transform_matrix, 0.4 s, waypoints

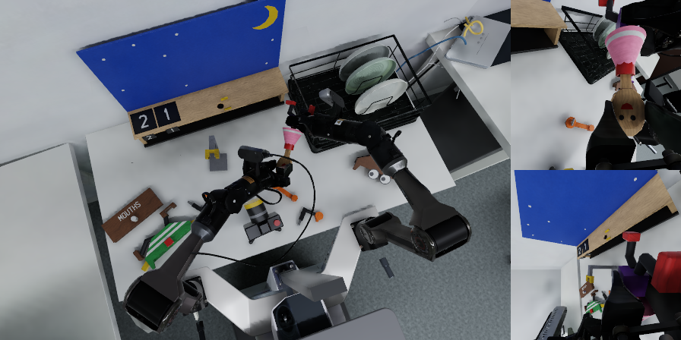R 343 -143 272, 61 59 -53, -10 -61 -79, 29. L 241 -72 241, 31 -78 -55, -59 -61 53, 48. Camera 23 72 1080, 26 -8 -96, -32 -95 0
right matrix: 0.788 -0.100 0.608 0.343 -0.531 -0.611 0.587 -0.143 0.313 -0.785 -0.535 0.272; gripper: 0.029
left matrix: 0.745 -0.588 0.315 0.241 -0.154 -0.611 -0.776 -0.072 0.649 0.530 -0.546 0.241; gripper: 0.048

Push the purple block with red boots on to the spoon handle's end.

right matrix: 0.769 -0.120 0.628 0.333 -0.541 -0.645 0.539 -0.171 0.341 -0.755 -0.561 0.282; gripper: 0.044
left matrix: 0.741 -0.589 0.322 0.239 -0.148 -0.612 -0.777 -0.067 0.655 0.528 -0.540 0.246; gripper: 0.003
